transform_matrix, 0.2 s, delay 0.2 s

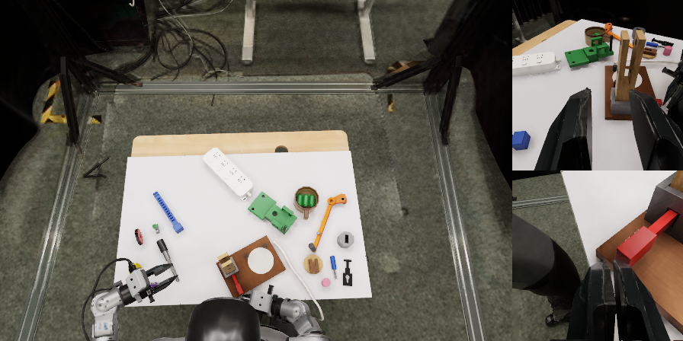R 127 -2 48, 25 84 -48, 96 -28 0, 4. L 189 184 218, 47 -85 -25, -88 -48 0, 27. Camera 65 -42 1196, 38 0 -92, -3 -100 -1
right matrix: 0.133 0.960 0.247 0.127 0.459 -0.281 0.843 -0.002 0.878 0.002 -0.478 0.048; gripper: 0.004
left matrix: 0.121 -0.875 0.468 0.189 -0.213 -0.484 -0.849 0.184 0.969 0.003 -0.245 0.218; gripper: 0.027

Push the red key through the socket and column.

right matrix: 0.150 0.956 0.253 0.138 0.449 -0.293 0.844 0.001 0.881 -0.013 -0.473 0.047; gripper: 0.003
left matrix: 0.122 -0.874 0.470 0.190 -0.213 -0.486 -0.848 0.184 0.969 0.003 -0.245 0.218; gripper: 0.026
